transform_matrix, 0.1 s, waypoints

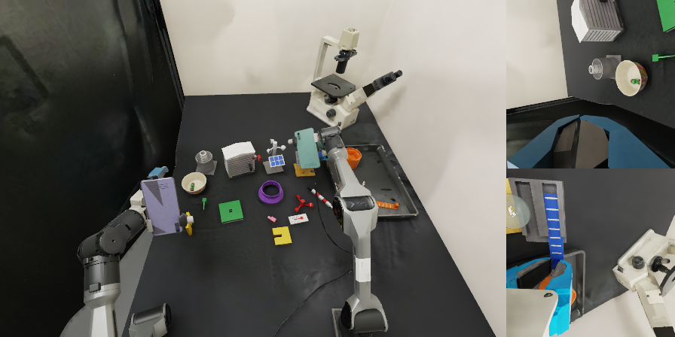R 642 -319 96, 53 -21 -82, 84 4 54, 12. L 330 258 268, 87 -16 -47, -47 8 -88, 48. Camera -112 -6 858, 66 1 -75, 1 -100 -1
right matrix: 0.085 0.841 0.535 0.642 0.976 0.037 -0.213 -0.319 -0.199 0.540 -0.818 0.096; gripper: 0.012
left matrix: -0.178 -0.465 0.867 0.330 -0.984 0.077 -0.161 0.258 0.008 -0.882 -0.472 0.268; gripper: 0.048

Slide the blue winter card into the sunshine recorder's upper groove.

right matrix: 0.098 0.842 0.531 0.642 0.970 0.038 -0.239 -0.313 -0.222 0.538 -0.813 0.096; gripper: 0.000
left matrix: -0.177 -0.467 0.866 0.331 -0.984 0.074 -0.160 0.258 0.010 -0.881 -0.473 0.268; gripper: 0.049
